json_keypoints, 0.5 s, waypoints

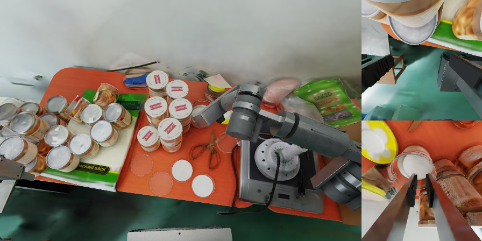R 624 -111 119, 31 23 -92, -61 80 -1, 15. L 405 537 119, -2 0 -100, 1 -100 0, 96. Camera 289 2 781, 42 -3 -91, -4 -100 1
{"right": {"points": [587.1, -137.9, 229.8, 634.5, -124.3, 119.0, 613.6, -96.8, 118.9]}, "left": {"points": [407.5, 536.4, 239.1, 405.4, 478.7, 119.0, 403.9, 594.6, 119.2]}}

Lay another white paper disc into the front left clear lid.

{"right": {"points": [631.7, -155.9, 224.6, 677.3, -140.5, 113.3, 655.7, -113.7, 113.5]}}
